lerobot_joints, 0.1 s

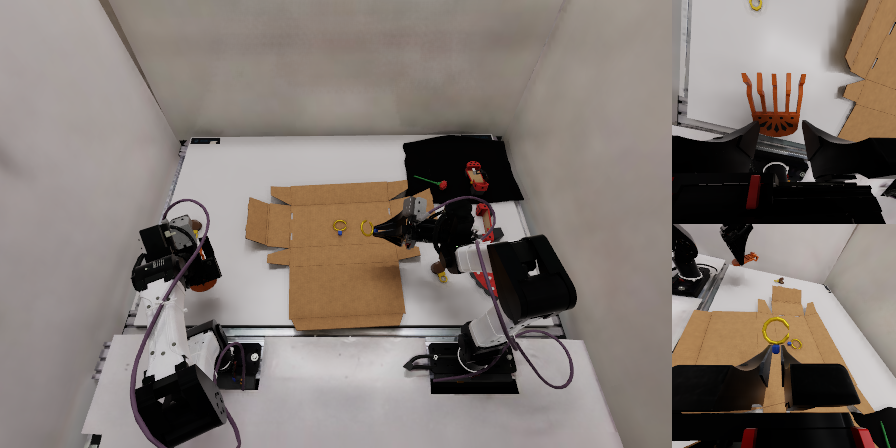R joints 12 88 26 56 -69 -18, 280 -88 158, 15 99 -4, 97 -14 22, 10. L joints 24 45 35 -48 7 2, 180 363 110, 55 11 -83, 31 -95 8, 69. Camera -209 2 946, 54 2 -84, 1 -100 -2
{"right_j1.pos": 11.8, "right_j2.pos": 88.4, "right_j3.pos": 26.0, "right_j4.pos": 56.4, "right_j5.pos": -69.3, "right_j6.pos": -17.9, "right_grip.pos": 12, "left_j1.pos": 24.4, "left_j2.pos": 45.2, "left_j3.pos": 35.4, "left_j4.pos": -47.7, "left_j5.pos": 7.0, "left_j6.pos": 2.4, "left_grip.pos": 80}

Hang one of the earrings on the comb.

{"right_j1.pos": 14.1, "right_j2.pos": 85.4, "right_j3.pos": 25.3, "right_j4.pos": 53.5, "right_j5.pos": -66.6, "right_j6.pos": -15.8, "right_grip.pos": 0, "left_j1.pos": 19.8, "left_j2.pos": 49.5, "left_j3.pos": 39.6, "left_j4.pos": -44.8, "left_j5.pos": 14.5, "left_j6.pos": 11.2, "left_grip.pos": 33}
